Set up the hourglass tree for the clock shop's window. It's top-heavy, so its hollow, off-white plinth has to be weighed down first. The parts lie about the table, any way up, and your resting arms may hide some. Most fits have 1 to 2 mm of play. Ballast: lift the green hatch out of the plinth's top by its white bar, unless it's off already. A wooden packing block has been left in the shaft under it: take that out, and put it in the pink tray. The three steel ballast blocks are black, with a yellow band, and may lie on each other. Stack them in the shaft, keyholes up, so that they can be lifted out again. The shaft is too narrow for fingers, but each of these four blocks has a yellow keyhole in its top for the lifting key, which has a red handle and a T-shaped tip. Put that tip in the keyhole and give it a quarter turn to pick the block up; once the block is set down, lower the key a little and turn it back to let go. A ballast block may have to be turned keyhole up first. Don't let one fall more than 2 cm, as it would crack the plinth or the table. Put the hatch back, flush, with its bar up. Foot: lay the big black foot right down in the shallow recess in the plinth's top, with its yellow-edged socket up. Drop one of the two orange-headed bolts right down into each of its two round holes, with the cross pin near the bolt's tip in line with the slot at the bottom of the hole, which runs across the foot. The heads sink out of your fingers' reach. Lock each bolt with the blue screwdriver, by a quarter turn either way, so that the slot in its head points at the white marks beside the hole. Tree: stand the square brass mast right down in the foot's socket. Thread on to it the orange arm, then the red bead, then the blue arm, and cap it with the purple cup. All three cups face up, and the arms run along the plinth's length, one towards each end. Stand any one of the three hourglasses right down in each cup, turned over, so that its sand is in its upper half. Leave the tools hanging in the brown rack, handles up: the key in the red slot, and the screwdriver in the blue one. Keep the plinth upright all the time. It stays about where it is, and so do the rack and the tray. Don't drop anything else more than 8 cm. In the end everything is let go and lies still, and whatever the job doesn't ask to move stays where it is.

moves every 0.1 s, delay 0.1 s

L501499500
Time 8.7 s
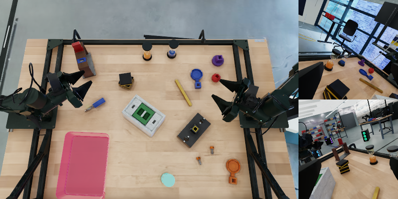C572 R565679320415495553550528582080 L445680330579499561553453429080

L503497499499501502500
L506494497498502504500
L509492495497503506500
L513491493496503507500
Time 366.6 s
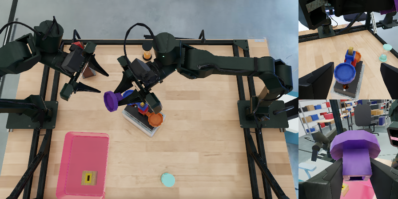C572 R481637292418513444445512583026 L468650311585542468465499406055

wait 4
L501498499501501499500
L502495497505505494500
L504490493512510488500
L505486490518514482500
L504481487522517477500
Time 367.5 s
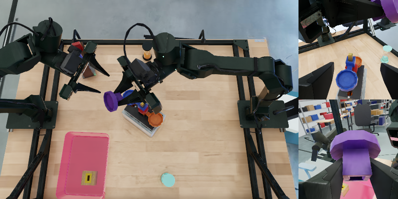C572 R481637292418513444445512583026 L469647309586536464458513410055

L503480485524518474500
L500480483526518472500
L498482483526517472500
L496483484524515474500
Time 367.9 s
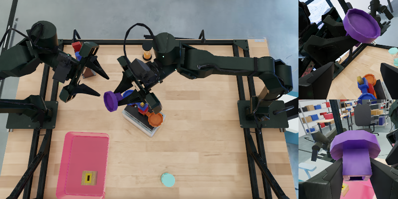C572 R481637292418513444445512583026 L470640304586519452451557434055

L495487485521512477500
L495491489516509482500
L496495493510506489500
L498498497504502495500
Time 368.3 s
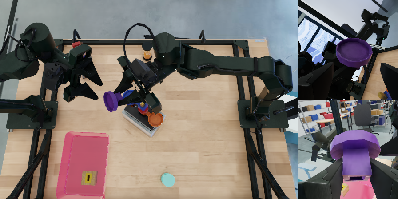C572 R481637292418513444445512583026 L469635299581508442463584461055

hold
hold
hold
hold
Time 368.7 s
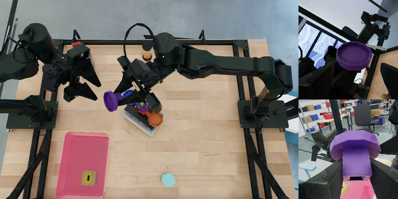C572 R481637292418513444445512583026 L468635299581507441465586463055

L502500499500500500525
L504500498499500501525
L505500497499500501515
L505500497
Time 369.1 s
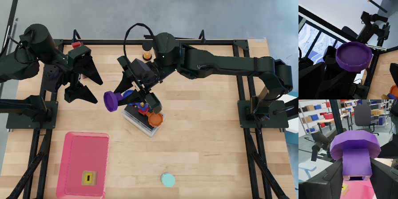C572 R481637292418513444445512583026 L469635298580507441465586463078

L505499497
L505499497
L505499497
L505500497
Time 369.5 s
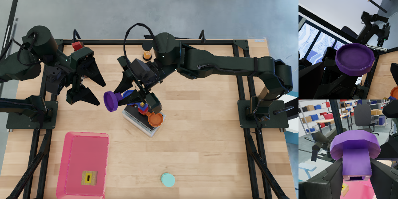C572 R481637292418513444445512583026 L471635297580507441465586462079

L506499497
L506499497
L506500496
L505500497
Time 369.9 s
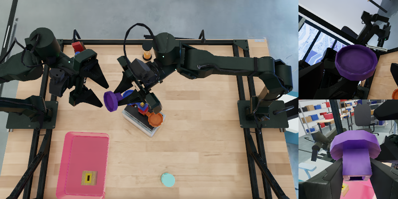C572 R481637292418513444445512583026 L473635295580508441465586463079

L503500498
L503499498
L504500497
L504500497
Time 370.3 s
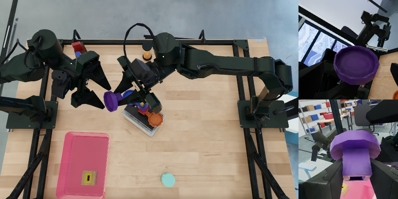C572 R481637292418513444445512583026 L475635294580508441464586463079

L504499498
L503499498499500499500
L503500497
L503501498
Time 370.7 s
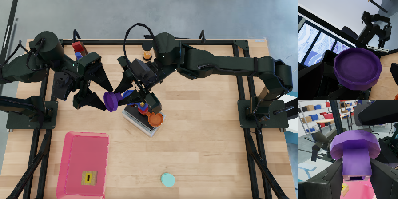C572 R481637292418513444445512583026 L476635293580507441465586462079

L503501498
L503501498
L503500498
L503499498
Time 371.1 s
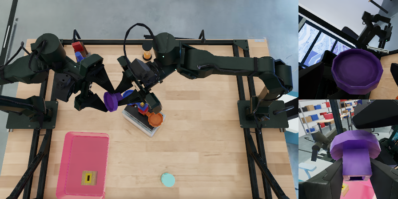C572 R481637292418513444445512583026 L477635292580507441465586462079

L504499498
L503500498
L502500499
hold
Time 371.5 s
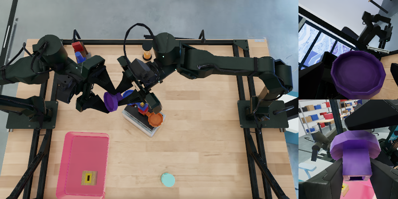C572 R481637292418513444445512583026 L478635291580507441465586462079

L500500500500500500460
L500500500500500500460
L500499500500500500460
L500500500500500500460
